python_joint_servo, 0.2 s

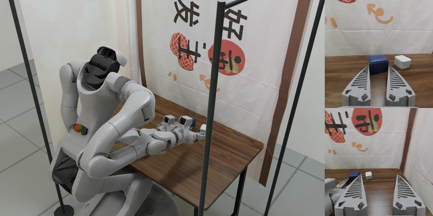R joints -127 5 9 -163 6 -16 6, 341 -268 173, 93 -1 -36, -2 -100 0, 119. L joints 75 -7 39 -100 12 9 32, 481 -76 18, 95 -8 -30, -9 -100 0, 66. Camera -836 -997 1244, 63 53 -56, 64 -77 0
right.servo_j([-2.219, 0.079, 0.158, -2.839, 0.101, -0.282, 0.113])
right.gripper.move(0.119)
left.servo_j([1.316, -0.115, 0.678, -1.749, 0.201, 0.156, 0.563])
left.gripper.move(0.066)

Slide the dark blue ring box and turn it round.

left.servo_j([1.321, -0.091, 0.669, -1.783, 0.192, 0.174, 0.521])
left.gripper.move(0.061)
